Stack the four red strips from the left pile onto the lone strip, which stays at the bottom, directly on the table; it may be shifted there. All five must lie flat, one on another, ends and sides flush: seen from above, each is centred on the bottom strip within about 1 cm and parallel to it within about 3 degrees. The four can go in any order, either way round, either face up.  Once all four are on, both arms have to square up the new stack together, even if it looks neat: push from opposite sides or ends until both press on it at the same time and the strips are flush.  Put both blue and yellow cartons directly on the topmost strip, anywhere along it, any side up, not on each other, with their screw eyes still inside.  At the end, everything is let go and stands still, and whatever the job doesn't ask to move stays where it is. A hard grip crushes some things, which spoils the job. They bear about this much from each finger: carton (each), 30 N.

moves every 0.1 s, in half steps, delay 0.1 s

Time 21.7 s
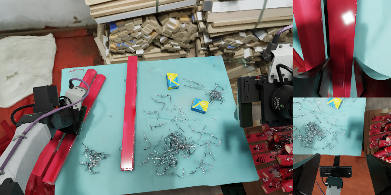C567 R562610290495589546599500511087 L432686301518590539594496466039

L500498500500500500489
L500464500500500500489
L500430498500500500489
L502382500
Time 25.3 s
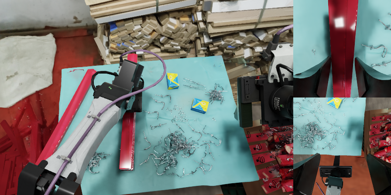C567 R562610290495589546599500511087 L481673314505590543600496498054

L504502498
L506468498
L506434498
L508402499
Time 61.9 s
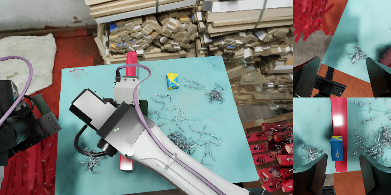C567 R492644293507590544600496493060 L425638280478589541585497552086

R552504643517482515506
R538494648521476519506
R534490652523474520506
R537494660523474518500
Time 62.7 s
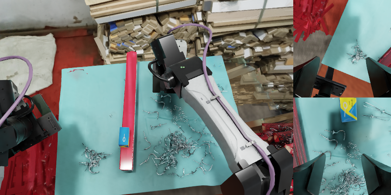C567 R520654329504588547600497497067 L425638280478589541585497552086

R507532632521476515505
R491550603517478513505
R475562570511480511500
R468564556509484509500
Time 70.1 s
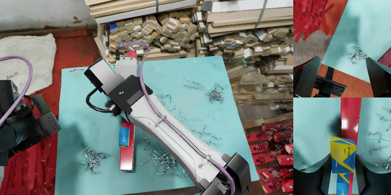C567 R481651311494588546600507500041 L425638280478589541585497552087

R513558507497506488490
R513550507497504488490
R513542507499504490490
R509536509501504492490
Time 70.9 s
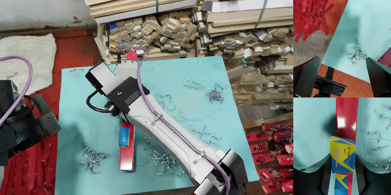C567 R482656311497589545600504498041 L425638280478589541585497552087

R505520508
R502510504
R502504504
R502504504
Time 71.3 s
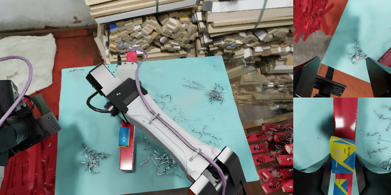C567 R482659311499590545600502498041 L425638280478589541585497552087

R502504504
R502504502
R502504502
R502504502
R502504502
R502504502
R502504502
R502504502
R502506500500500498529
R502508500500500498529
R502504498498500498521
R498490494
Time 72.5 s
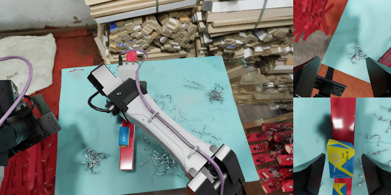C567 R483661312501590544600500497069 L425638280478589541585497552087

R493442492
R493402492
R493370492
R503366482
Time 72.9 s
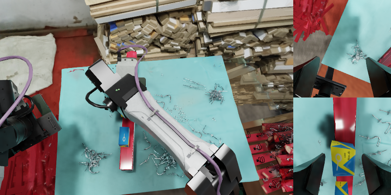C567 R482654315499588547600503496069 L425638280478589541585497552087

R565412457493496492500
R626458437489494487500
R677480424487494485508
R675442444502492500508
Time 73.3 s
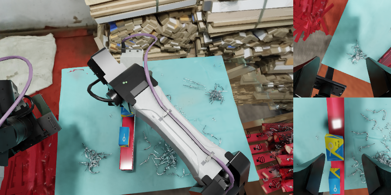C567 R492647311504590543600497496070 L425638280478589541585497552087

R654418459515486511509
R640422460517482513500
R636436459513478511506
R636450459511476509500
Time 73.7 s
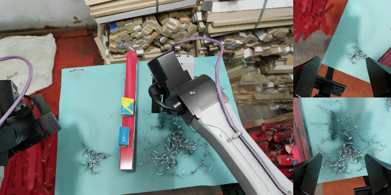C567 R523640304507589544600496493081 L425638280478589541585497552087

R618456462509476507505
R596458463509474507500
R540462475509474507500
R503470482509476507500
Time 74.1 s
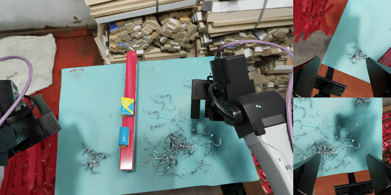C567 R547637300506589546600496494086 L425638280478589541585497552087

R479474487507480510500
R475476488507484510500
R477474490509488509500
R477474490509488509500
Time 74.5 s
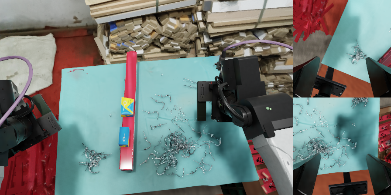C567 R549637299504589546600496499086 L425638280478589541585497552087

R481476491509490507500
R485484493504494506500
R490494497
R496500500
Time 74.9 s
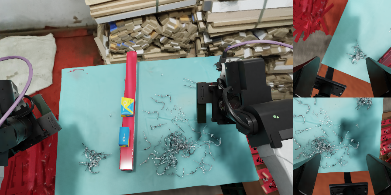C567 R547633298499587549600499503086 L425638280478589541585497552087

hold
hold
hold
hold
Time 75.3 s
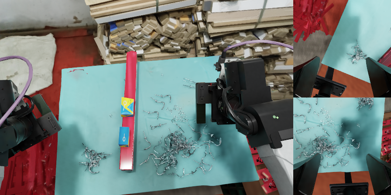C567 R546633298498587549600500504086 L425638280478589541585497552087

hold
hold
hold
hold
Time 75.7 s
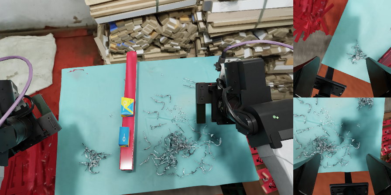C567 R546633298498587549600500504086 L425638280478589541585497552087

hold
hold
hold
hold
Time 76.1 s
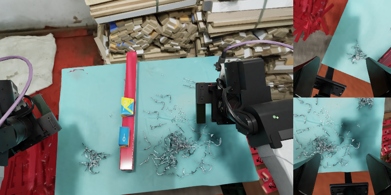C567 R546633298498587549600500504086 L425638280478589541585497552087

hold
hold
hold
hold
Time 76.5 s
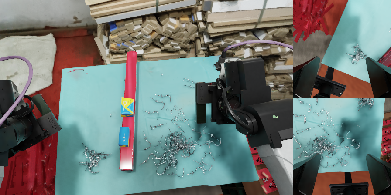C567 R546633298498587549600500504086 L425638280478589541585497552087

done
